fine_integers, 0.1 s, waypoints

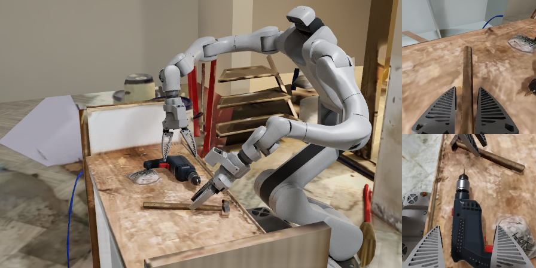R 537 2 84, -1 34 -94, 100 4 0, 119. L 573 296 32, 62 -30 -73, -43 -90 0, 50. Camera 1035 1703 828, -31 -89 -34, -95 33 0
53672,227,8354,-19896,-20712,-3539,11878,57276,29600,3181,27044,-6114,10772,4961

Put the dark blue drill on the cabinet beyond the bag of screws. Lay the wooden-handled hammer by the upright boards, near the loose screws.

53441,601,6659,-19864,-20740,-3473,11875,57716,29430,2736,27014,-6126,10812,4949
